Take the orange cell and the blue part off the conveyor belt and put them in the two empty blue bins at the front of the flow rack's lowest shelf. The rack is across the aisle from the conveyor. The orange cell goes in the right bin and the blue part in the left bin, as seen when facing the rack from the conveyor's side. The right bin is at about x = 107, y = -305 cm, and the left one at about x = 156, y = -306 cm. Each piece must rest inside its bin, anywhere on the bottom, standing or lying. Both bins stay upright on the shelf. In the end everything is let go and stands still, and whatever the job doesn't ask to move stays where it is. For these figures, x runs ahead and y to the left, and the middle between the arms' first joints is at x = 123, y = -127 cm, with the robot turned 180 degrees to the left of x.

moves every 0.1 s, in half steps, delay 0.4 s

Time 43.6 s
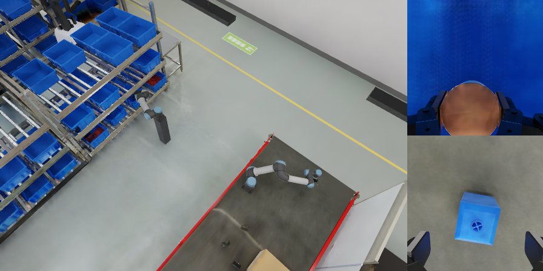C561 R862999527500600500589500455085 L207999966486598511562500578044

hold
hold
L500502500
L500504500
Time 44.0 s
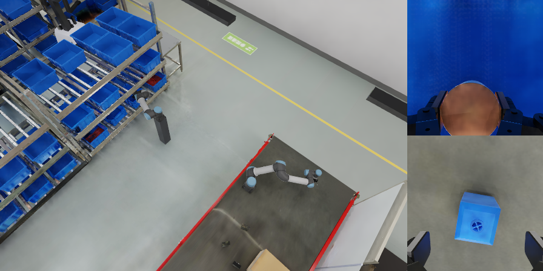C561 R862999527500600500589500455085 L207999966487599511562500578044

L500506500
L500508500
L501508501
L501508501
L501508501
L501508501
L501508501
L501506501
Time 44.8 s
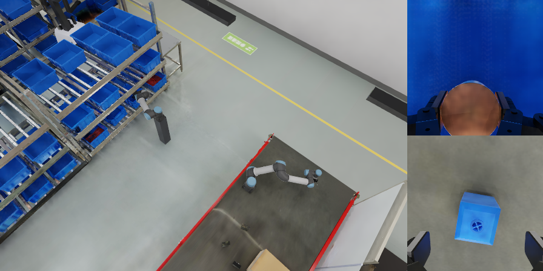C561 R862999527500600500589500455085 L207999966487599511562500578044

L501506501
L503506500
L503508500
L501508501
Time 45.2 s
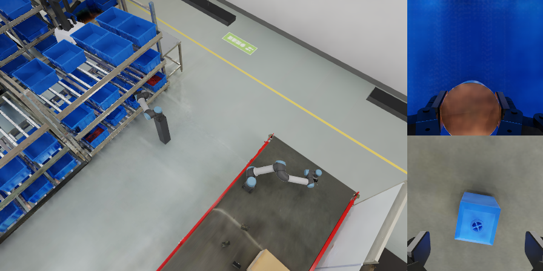C561 R862999527500600500589500455085 L207999965487599511562500578044

L501508501
L501508501
L501508501
L501508501
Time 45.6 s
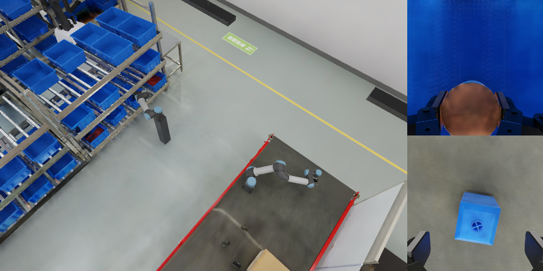C561 R862999527500600500589500455085 L207999965487599511562500578044

L501506501
L501506501
L503506503
L503506503
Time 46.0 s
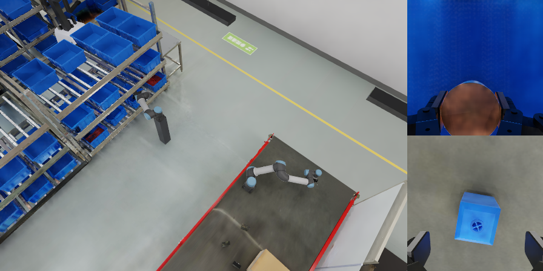C561 R862999527500600500589500455085 L207999965487599511562500578044

L503506503
L500500500
hold
L501498499
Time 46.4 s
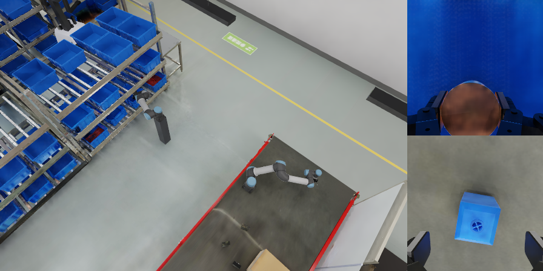C561 R862999527500600500589500455085 L207999965487599511562500578044

L501496499
L501494499
L501494499
L501494499500500500540
L500494500500500500540
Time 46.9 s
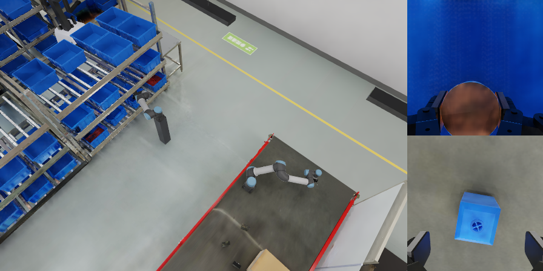C561 R862999527500600500589500455085 L207999965487598511562500578044

L500494500500500500540
L499494501500500500540
L504456504511502512534
L509418510521506524519
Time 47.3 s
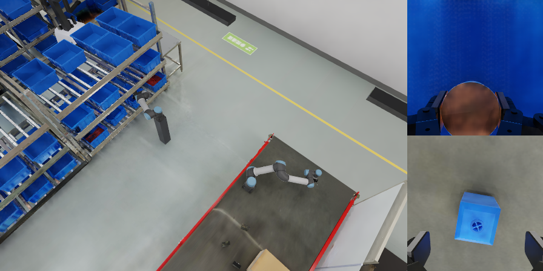C561 R862999527500600500589500455085 L207999965487599511562500578044

L519382513532508536500
L529358512538510543500
L541344507542510548500
L552338502544512549500
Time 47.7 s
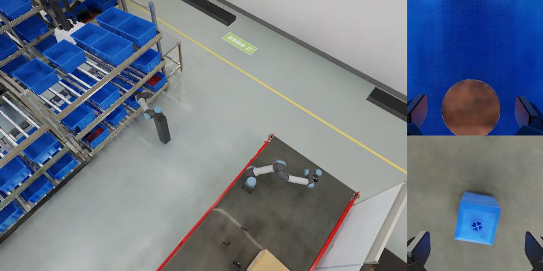C561 R862999527500600500589500455085 L208999964485598513562500578084

L564334494544512549500
L573332489544512549500
L560370490534508539500
L542408493524506527500
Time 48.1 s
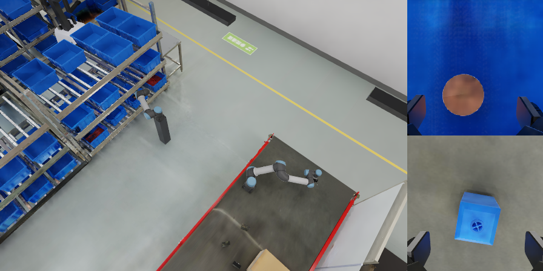C561 R862999527500600500589500455085 L212999966467589530566499575085

L526446496515504516500
L513472499507502507500
L505486503
L501492504
